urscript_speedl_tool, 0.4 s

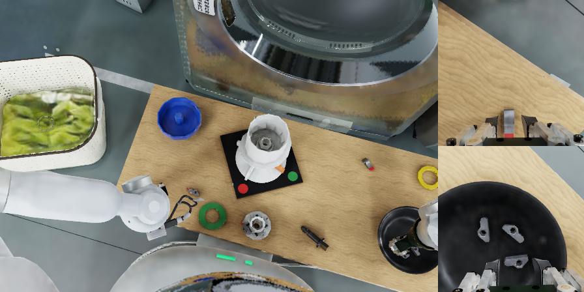R 442 1120 125, 0 100 0, -88 0 -48, 37. L -180 1129 257, -12 94 32, -94 0 -33, 26. Camera 1264, 0 95 32, 100 0 0

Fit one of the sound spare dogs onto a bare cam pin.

speedl(in_tool([0.000, 0.000, 0.000, 0.00, 0.00, 0.00]), a=5) # right
rq_move(155) # right
speedl(in_tool([0.000, -0.002, 0.000, 0.00, 0.00, 0.00]), a=5) # left
rq_move(186) # left
